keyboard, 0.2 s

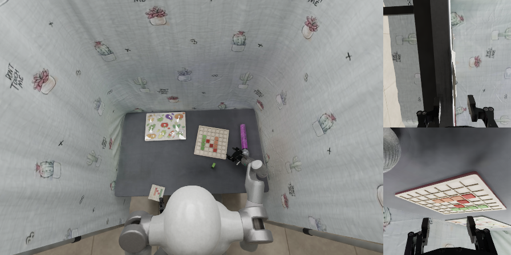R 242 1203 310, -40 75 53, -71 12 -69, 52. L -206 1292 24, -20 5 98, -1 -100 5, 39. Camera 1294, -1 93 37, 100 1 0

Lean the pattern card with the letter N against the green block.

R> x1 L> w3 x1
